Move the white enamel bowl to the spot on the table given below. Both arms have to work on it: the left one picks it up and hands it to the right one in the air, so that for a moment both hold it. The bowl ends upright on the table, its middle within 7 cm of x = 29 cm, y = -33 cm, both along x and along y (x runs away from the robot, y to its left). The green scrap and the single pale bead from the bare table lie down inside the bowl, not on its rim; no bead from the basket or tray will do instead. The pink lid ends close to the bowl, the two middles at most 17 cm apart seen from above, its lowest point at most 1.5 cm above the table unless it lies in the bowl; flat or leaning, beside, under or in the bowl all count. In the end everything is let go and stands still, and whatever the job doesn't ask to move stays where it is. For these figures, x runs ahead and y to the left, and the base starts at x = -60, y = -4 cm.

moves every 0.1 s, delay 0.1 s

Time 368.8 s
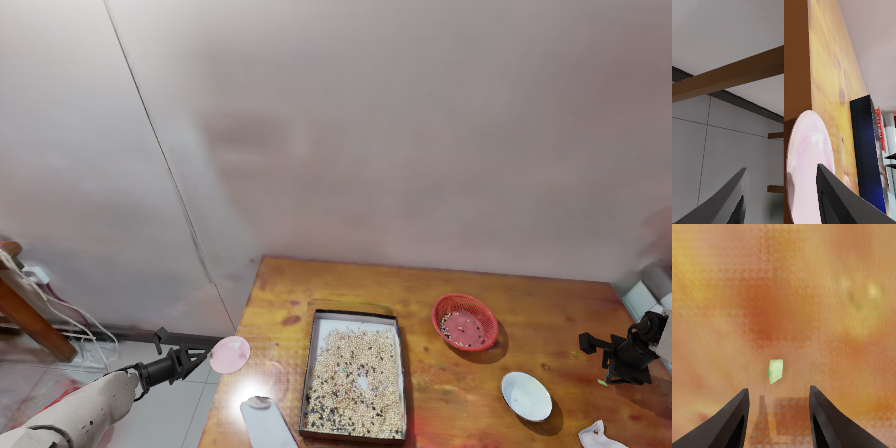C542 R675712345500600501541499591037e654593259 L413720364571537560549413496041e403622261 E500542

hold
R502509497 L511499498
R504518494 L522498495
R502520495 L524497494
R497516497 L517501491
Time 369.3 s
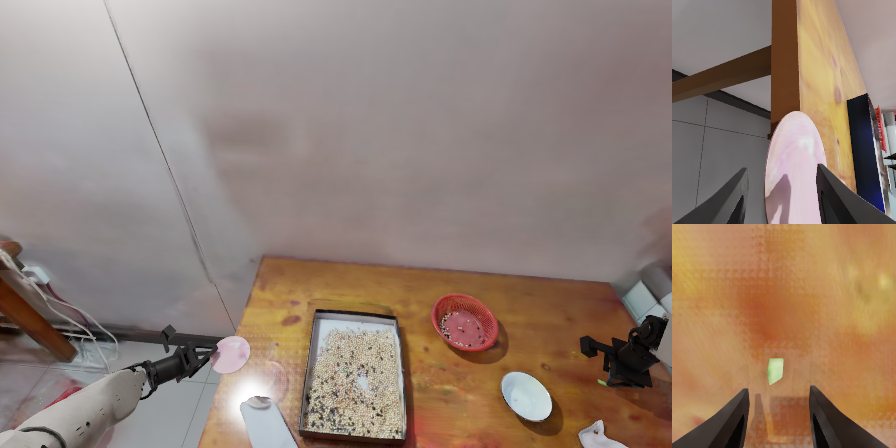C542 R677717343500600500541500591037e653595260 L421719364572536559549413494041e400620259 E500542

R495509502 L511503493
R497506503 L511500495
R499504502 L507500497
R499504502 L502500498
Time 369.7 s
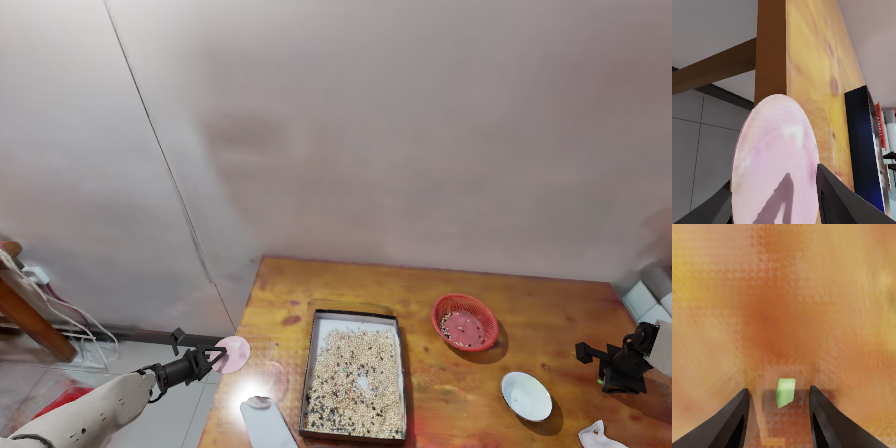C542 R676720343500600500541500591037e650598261 L425719363572537559549413495041e397620257 E500542

R499504501 L498501498499500500495
R499504502 L498501498499500500495
R499503501 L498501498499499500490
R498503502 L499500498499499500490
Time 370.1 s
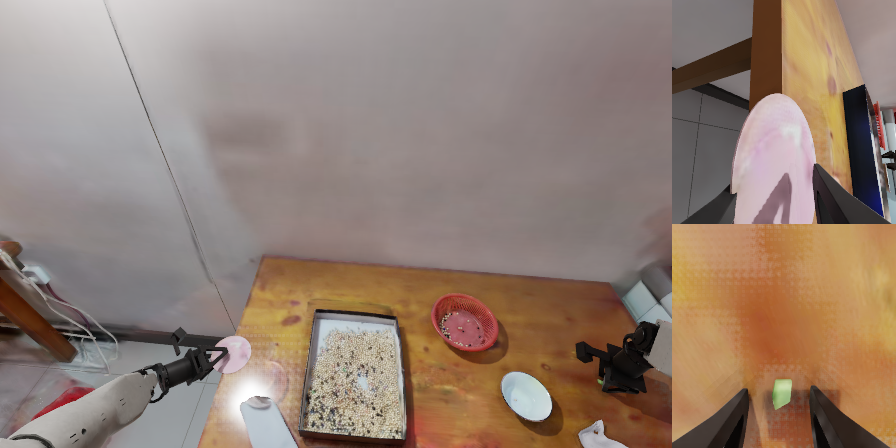C542 R677720343499600500541501591038e649599262 L425719363572537559549413495035e397619257 E500542

R498503502 L498500498499500500490
R498503501 L499500498500500500490
R498503502 L500500499500500500490
R498503502 L500500499500500500490
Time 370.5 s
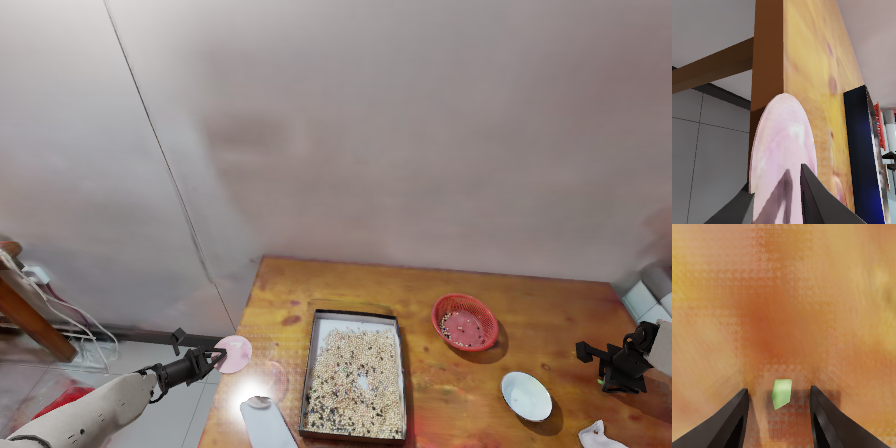C542 R677720343499600499542501591038e649599262 L425719363571537559549413495019e396619257 E500542

R498503501 L501493499500500500491
R498503501 L500485500500500500493
R498503502 L498477499499500501494
R499503501 L496476499499500502495
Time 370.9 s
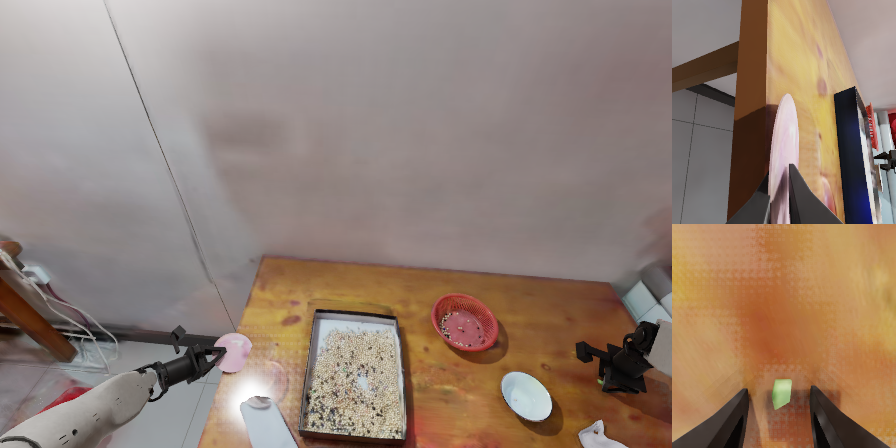C542 R677720343499600499542501591038e649599262 L426715363572536559548413495006e393617255 E500542

R498503502 L494478500500500501495e482487488
R498503502 L494481501e487491489
R498503501 L498484500
R498503502 L502490495
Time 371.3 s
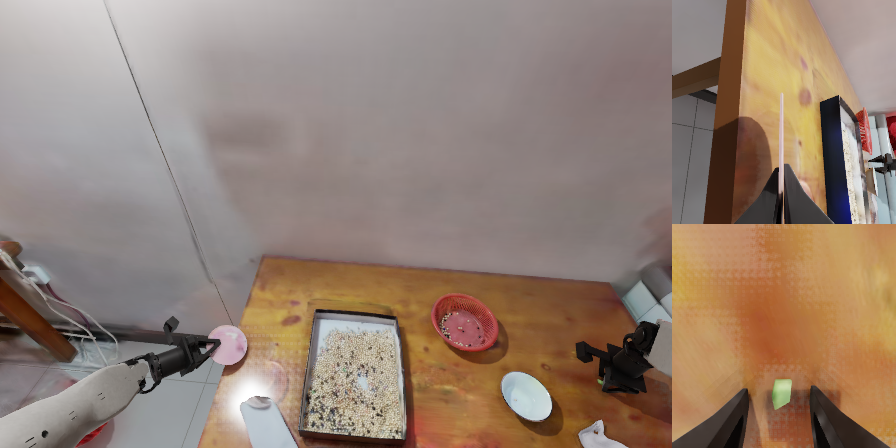C542 R677720343499600499542501591038e649599262 L424707364571537560549413495002e387612252 E500542

R498503502 L501491497500500500505
R498503502 L500491499
R498503502 L499490500
R498503501 L499490500
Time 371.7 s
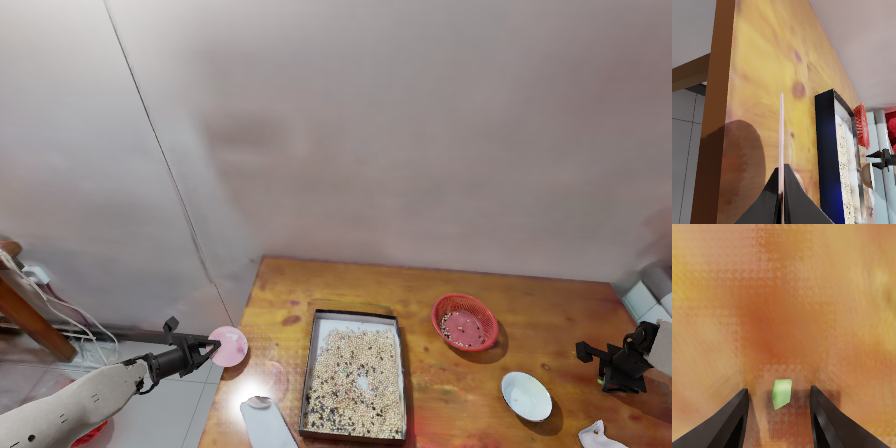C542 R677720343499600499542501591038e649599262 L425704362571538559550413495002e384610250 E500542

R498503501 L499490501
R498503501 L498492501
R499503502 L499495501
R499503501 L500497501
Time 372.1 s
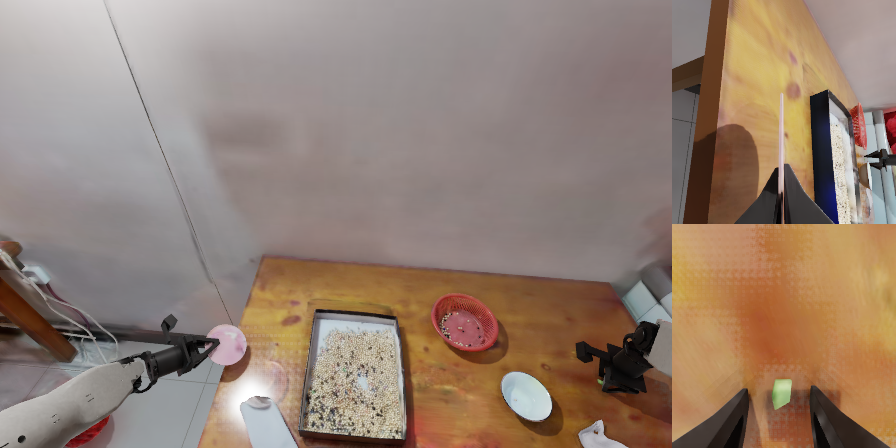C542 R677720343499600499542501591038e649599262 L425702362571538559550413495002e382609249 E500542

R498503501 L500498501
R498503501 L500498501
R499503501 L500498501
R499503501 L500498501
R499503502
R498503502
R498503501
R498503502
R498503502
R498503502
R498503501
R498502501501499500495 L512491497
R498502502501499500495 L524482494
R499501502501499500495 L524481493
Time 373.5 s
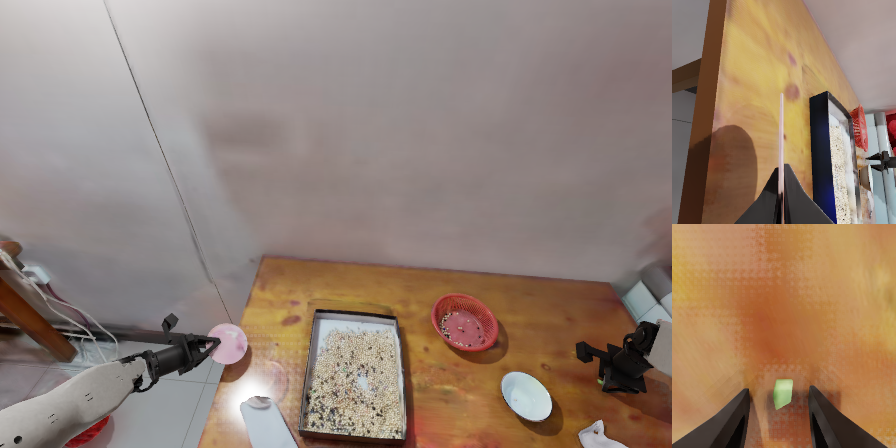C542 R676720343499600499541501591035e649599262 L428700362571538559550414496002e381608248 E500542

R498502503501499499490 L525491491499501500500
R499502502501500499495 L529500489
R499501502501500499490 L535501487
R499501503502500499490 L538501487
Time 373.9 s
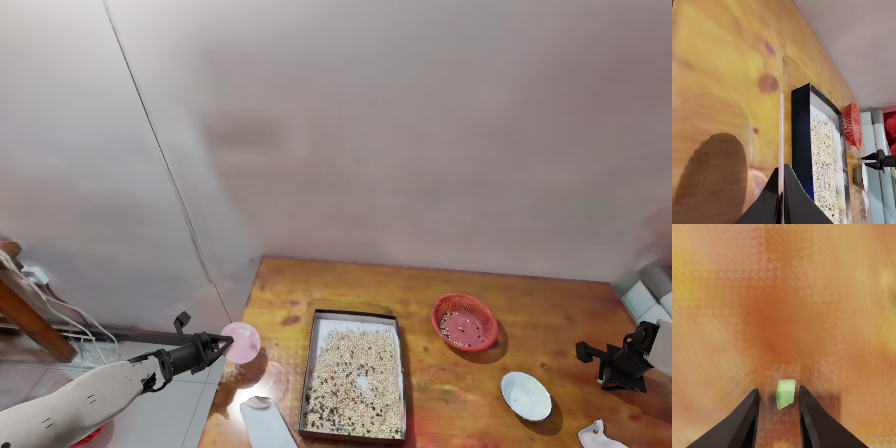C542 R676720343498600499541502591025e649599262 L438696359571539559551414496002e379605246 E500542

R499502503502500499490 L538502488
R500501503502499499492 L539501488499501499500e506511493
R501501503502499499493 L541501488e508513493
R501501504502500499494 L542503485
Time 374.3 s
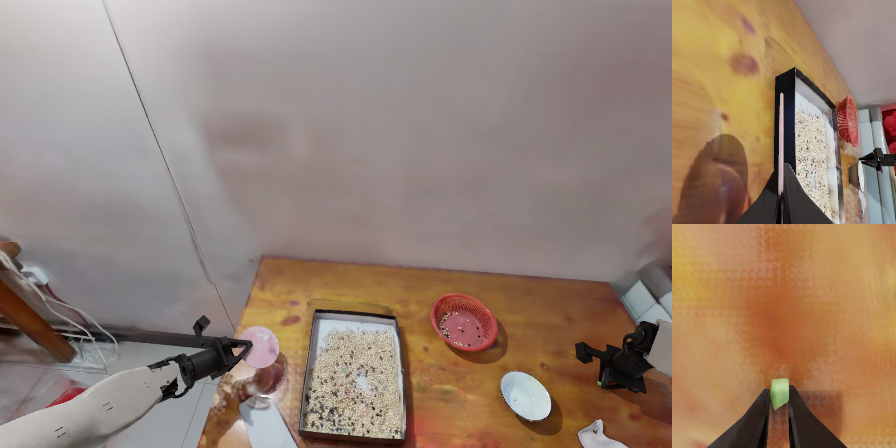C542 R676720342498600498541503591011e649599262 L450695357570538560550414496002e380608244 E500542

R502501504503500499495 L540506484498502499500
R500489505503499499495 L540504485
R500477505502499499495 L541501488
R500500500500500500505 L500500500500500500500
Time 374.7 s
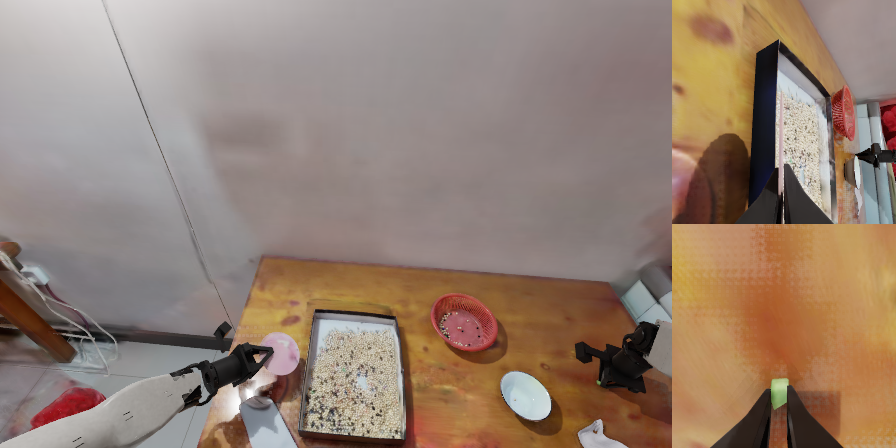C542 R675720343499600499541501591010e650598262 L464696353571539559550413497002e382611243 E500542

R500500500500500500500 L500500500 B500500500
R503502499 L495503500
R492499497
R498497499 L505498499
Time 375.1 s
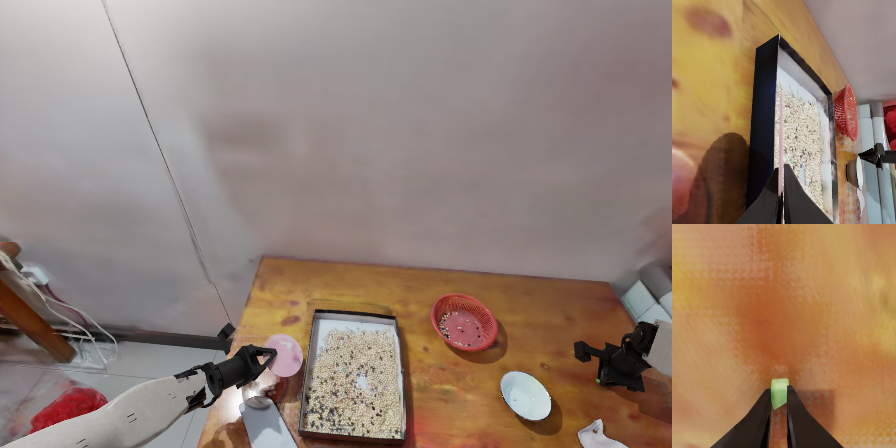C542 R675720344500600501541499591010e650598261 L465697352570540559551414498002e382611243 E500542

R500497498 L504499499
R500496498 L503499499
R500496498 L502499499
R501497499
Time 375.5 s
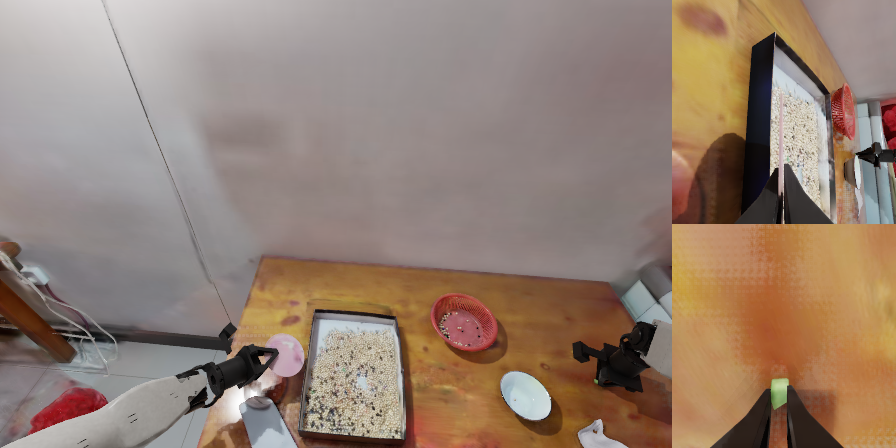C542 R675720343499600501541500591010e650598261 L466696352571540559550414498002e382612243 E500542

R501498499
R501498499
R501498500
R501498500
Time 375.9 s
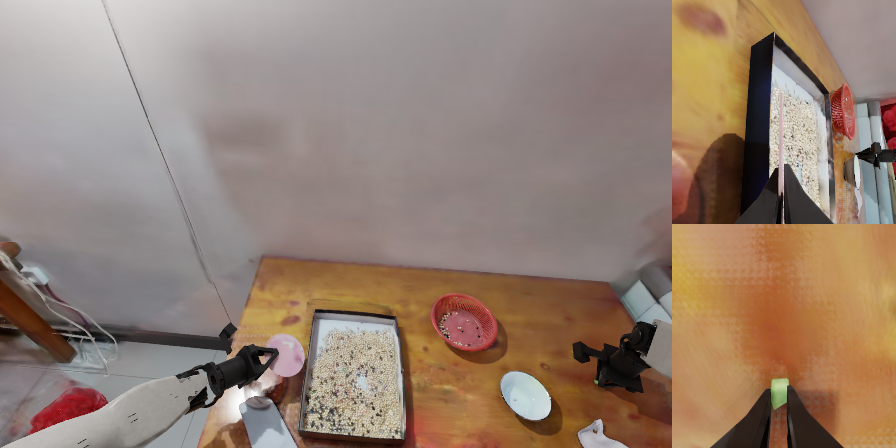C542 R675720343499600500541501591010e650598261 L466696352571540559550414498002e382612243 E500542

hold
hold
R500484500 L507499498
R500469500 L514499496500501499500
R503470501 L513499496
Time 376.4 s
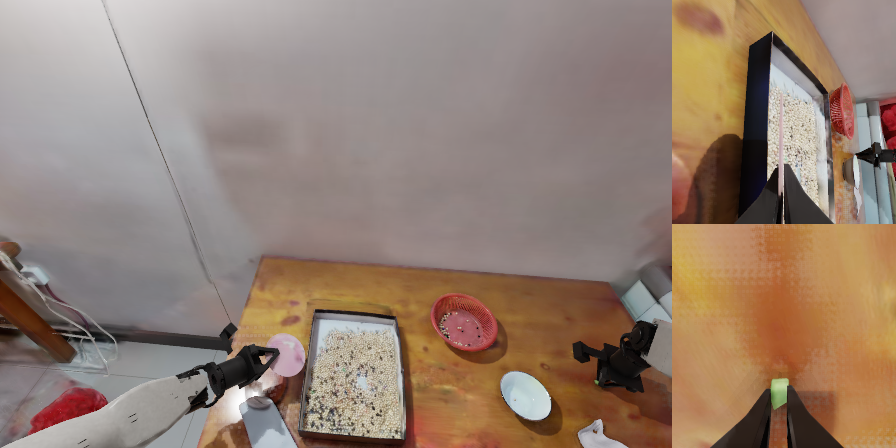C542 R673717342499600499540502592010e652596260 L467696352571539558550413497002e383612243 E500542

R498471501502505500500 L514500494
R485473497502509501500 L516501492500501500500
R473481494502510503500 L526502489
R474490495503510503500 L534503488
